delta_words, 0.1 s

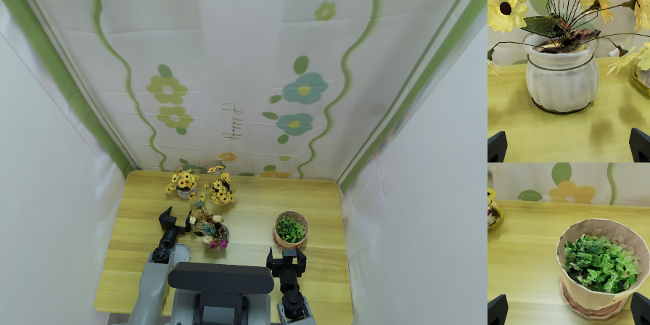R 165 1117 264, -1 44 90, 100 0 2, 89. L -255 1279 470, 23 16 96, 97 0 -23, 89. Camera 1323, 2 87 49, 100 -2 0

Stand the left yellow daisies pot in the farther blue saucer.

R right 0 open 1 L right 1 up 1 away 11 ccw 1 open 1
